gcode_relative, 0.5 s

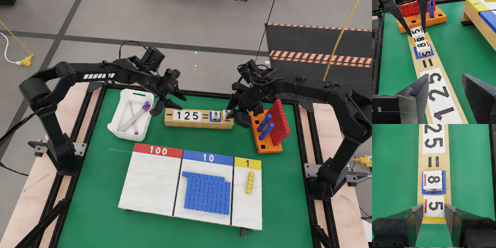R 242 -119 77, -12 50 -86, 99 4 -11, 30. L 231 66 137, -22 -82 -54, -97 26 0, 36. Camera -198 21 824, 45 3 -89, 9 -100 2

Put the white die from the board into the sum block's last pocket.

T1 G91 G1 X0.0 Y-0.6 Z-4.4 A3.0 B-2.8 C0.0 S0.0
T2 G91 G1 X0.0 Y0.0 Z0.0 A0.0 B0.0 C0.0 S35.9
